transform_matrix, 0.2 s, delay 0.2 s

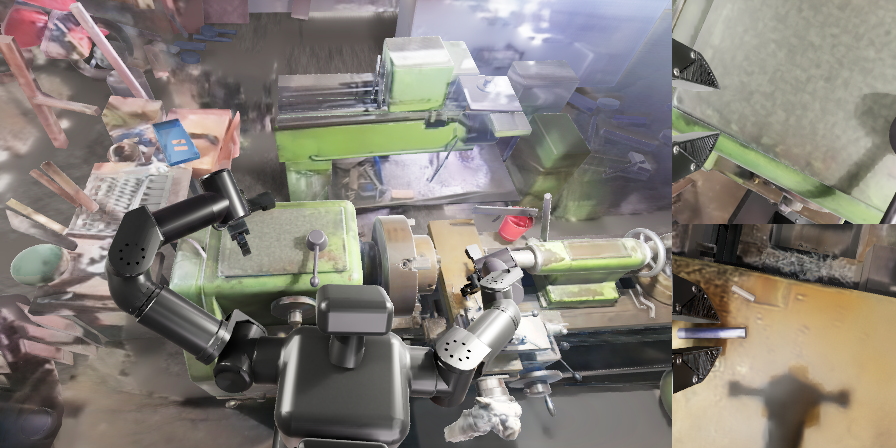R 466 -502 -253, 8 2 -100, 33 -94 1, 22. L 385 337 117, 0 0 -100, -84 -55 0, 39. Camera -200 23 1154, 56 2 -83, 7 -100 2
right matrix: 0.940 0.330 0.083 0.466 0.329 -0.944 0.023 -0.502 0.086 0.006 -0.996 -0.253; gripper: 0.022
left matrix: 0.546 -0.838 -0.004 0.385 -0.838 -0.546 0.002 0.337 -0.004 0.002 -1.000 0.117; gripper: 0.039

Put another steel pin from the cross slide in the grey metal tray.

right matrix: 0.939 0.333 0.085 0.468 0.332 -0.943 0.025 -0.501 0.088 0.005 -0.996 -0.260; gripper: 0.018
left matrix: 0.545 -0.838 -0.003 0.385 -0.838 -0.545 0.002 0.338 -0.003 0.001 -1.000 0.117; gripper: 0.040
